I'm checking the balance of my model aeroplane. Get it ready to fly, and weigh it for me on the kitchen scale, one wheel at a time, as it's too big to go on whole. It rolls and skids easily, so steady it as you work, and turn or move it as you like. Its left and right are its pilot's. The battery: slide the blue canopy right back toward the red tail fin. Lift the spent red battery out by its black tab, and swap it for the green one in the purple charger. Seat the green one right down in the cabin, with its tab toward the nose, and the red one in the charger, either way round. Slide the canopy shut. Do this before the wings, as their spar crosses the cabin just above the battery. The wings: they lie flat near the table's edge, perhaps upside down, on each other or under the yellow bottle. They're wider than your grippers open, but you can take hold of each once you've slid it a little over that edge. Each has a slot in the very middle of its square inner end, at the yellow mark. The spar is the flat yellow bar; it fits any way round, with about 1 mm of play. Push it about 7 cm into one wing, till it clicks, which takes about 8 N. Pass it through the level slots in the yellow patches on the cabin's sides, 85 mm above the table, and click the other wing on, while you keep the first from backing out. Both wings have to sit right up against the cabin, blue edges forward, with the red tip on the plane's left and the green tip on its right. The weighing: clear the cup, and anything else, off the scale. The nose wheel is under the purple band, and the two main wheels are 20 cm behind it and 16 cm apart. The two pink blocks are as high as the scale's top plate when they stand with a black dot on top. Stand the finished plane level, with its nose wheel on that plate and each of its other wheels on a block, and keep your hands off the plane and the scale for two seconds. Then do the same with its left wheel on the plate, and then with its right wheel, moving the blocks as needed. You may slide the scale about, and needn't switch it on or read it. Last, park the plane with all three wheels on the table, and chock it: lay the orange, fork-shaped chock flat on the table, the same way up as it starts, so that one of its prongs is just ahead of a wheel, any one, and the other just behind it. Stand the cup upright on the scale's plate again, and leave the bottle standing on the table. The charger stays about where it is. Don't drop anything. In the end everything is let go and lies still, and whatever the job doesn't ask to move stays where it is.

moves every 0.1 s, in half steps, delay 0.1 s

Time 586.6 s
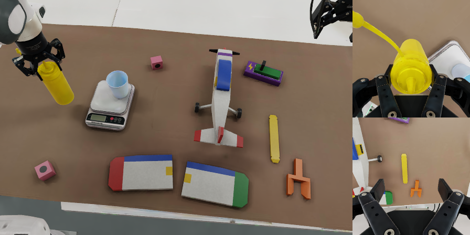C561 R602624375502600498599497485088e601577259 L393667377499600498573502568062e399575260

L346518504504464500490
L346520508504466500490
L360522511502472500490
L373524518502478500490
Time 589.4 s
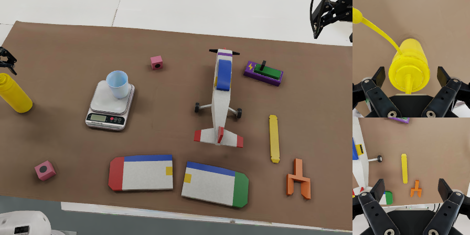C561 R602624375502600498599497485088e601577259 L355680377499600500555500583088e393577270

hold
hold
hold
hold
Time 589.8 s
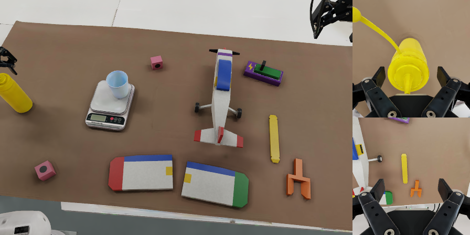C561 R602624375502600498599497485088e601577259 L356680377500600500555500584088e393577270

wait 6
L502472498
L502442500
L500404500
L500374502
L510380499502500502460
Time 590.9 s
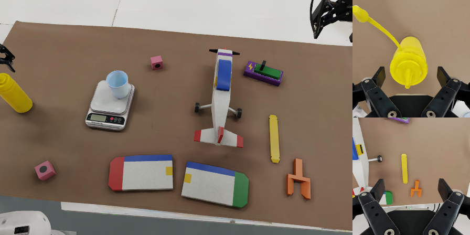C561 R602624375502600498599497485088e601577259 L356673377501600499555501584088e394577268

L518398499502502502460
L554448500502504502460
L587486503502508502467
L633518508504516500482
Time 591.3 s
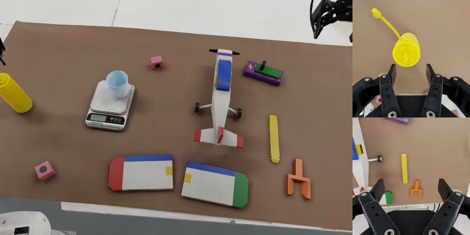C561 R602624375502600498599497485088e601577259 L361662378501600500556500583047e395576265

L667538507506524498490
L685546506510532497500
L689548501512538495500
L688546497514540495500
